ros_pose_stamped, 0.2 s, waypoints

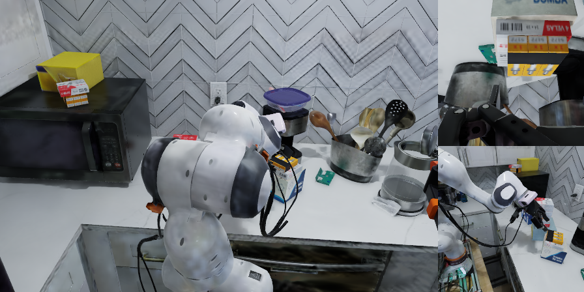R 496 -241 209, 48 -51 -71, 73 69 0, 87. Camera -502 21 835, 86 -5 -51, -5 -100 1
pose: {position: {x: 0.4964, y: -0.2411, z: 0.2092}, orientation: {x: 0.366, y: 0.849, z: -0.151, w: 0.350}}
gripper: {position: 0.0874}

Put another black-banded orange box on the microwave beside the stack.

pose: {position: {x: 0.5097, y: -0.2544, z: 0.1926}, orientation: {x: 0.369, y: 0.848, z: -0.152, w: 0.350}}
gripper: {position: 0.0882}
